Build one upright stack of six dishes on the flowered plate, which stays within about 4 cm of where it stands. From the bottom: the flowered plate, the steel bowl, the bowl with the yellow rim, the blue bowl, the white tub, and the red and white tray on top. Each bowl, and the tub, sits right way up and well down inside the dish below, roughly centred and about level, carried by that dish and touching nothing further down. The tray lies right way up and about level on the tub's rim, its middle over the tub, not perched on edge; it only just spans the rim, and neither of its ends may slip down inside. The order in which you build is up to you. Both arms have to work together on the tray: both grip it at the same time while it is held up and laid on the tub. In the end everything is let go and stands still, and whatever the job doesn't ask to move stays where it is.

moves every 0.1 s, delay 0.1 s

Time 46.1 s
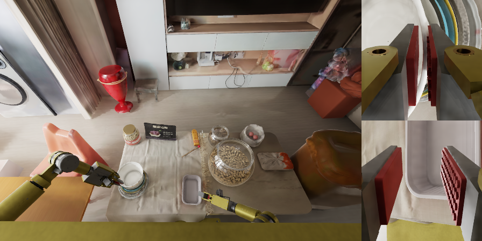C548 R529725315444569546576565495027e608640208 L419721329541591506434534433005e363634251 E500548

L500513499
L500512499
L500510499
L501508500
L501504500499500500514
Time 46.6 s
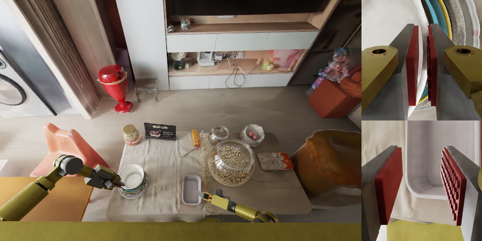C548 R529725315444569546576565495027e608640208 L419728328541591506434534433005e364634251 E500548

L500501500500500500513
L500500500500500500511
hold
hold
hold
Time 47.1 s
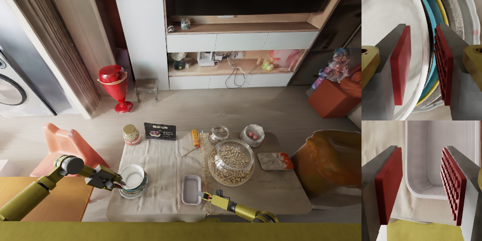C548 R529725315444569546576565495027e608640208 L419729328541591505434534433016e364635251 E500548

hold
L497490498
L495479495
L507472497499496499500
L519469498497493498500
L531469501495492497505
L539469503494490496505
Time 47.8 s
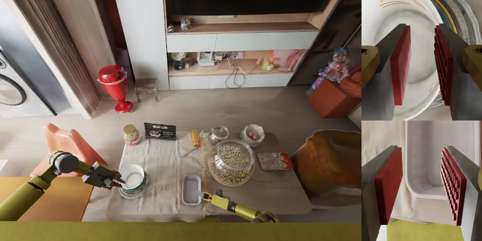C548 R529725315444569546576565495027e608640208 L424716326543590505440532427016e365635250 E500548

L542469504494489496507
L542469504495489496505
L538471503495490496505
L535474503495491496500
L525481503497494498500
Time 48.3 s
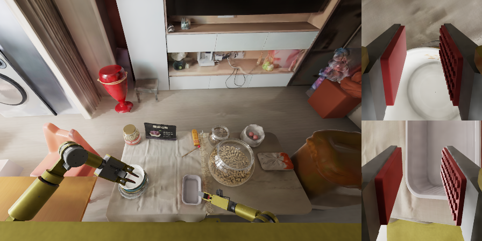C548 R529725315444569546576565495027e608640208 L445700328548588504459526413023e376638255 E500548

L517488502498496499500
L508494501
L502498500
hold
hold
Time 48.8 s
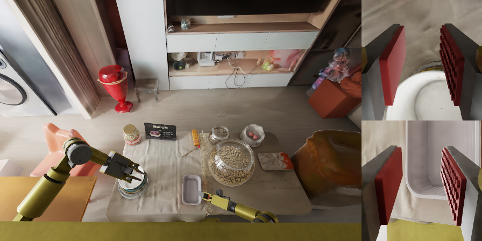C548 R529725315444569546576565495027e608640210 L451696328549587504464525410024e382639257 E500548

hold
R500505503e502502506
R500516511500499500500e507505520
R505526521e512507535
R514532529e515506541
R520528531500501499500e513504539
R518519522e509502526
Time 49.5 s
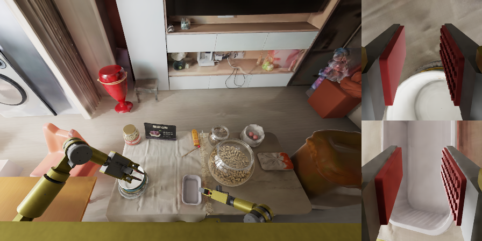C548 R533736325444569546576565495027e613642221 L451696328549587504464525410024e382639257 E500548

R508506509e504500510
R501501502
hold
hold
hold
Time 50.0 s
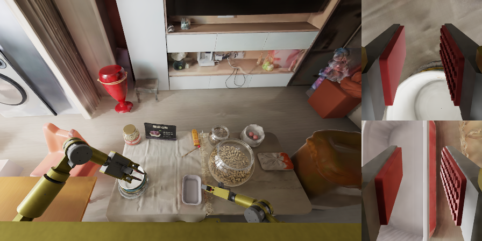C548 R537739329445570546577564494027e615642227 L451696328549587504464525410024e382639257 E500548

hold
L501501501e500500499
L503503502499497499500e501500499
L506506504497493498500e502501497
L509510505496490498500e504502497
L512512506495487497500e506502495
L514515506493484497500e507503495
L515518507492482496500e508503494
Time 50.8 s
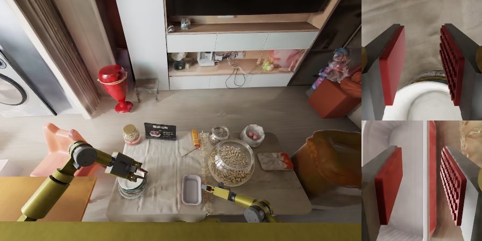C548 R537739329445570546577564494027e615642227 L456700332551585508483519403024e384640255 E500548

L517520507492480495500e510503493
L519521508491478495500e511503493
L520522506490478495500e511503494
L520523506490477494500e512503493
L521524505489476493500e513503492
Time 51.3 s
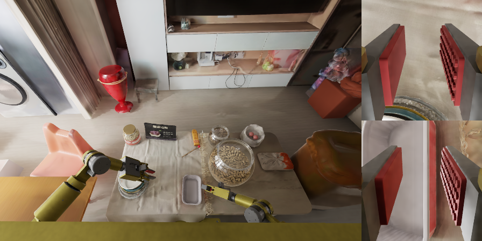C548 R537739329445570546577564494027e615642227 L465711336555582516526501403024e389642252 E500548

L521525503488476493500e513503493
L522524502489477493500e513502493
L522523501489477492500e513502492
L522522499489477492500e513502491
L522521497490478492500e513502491
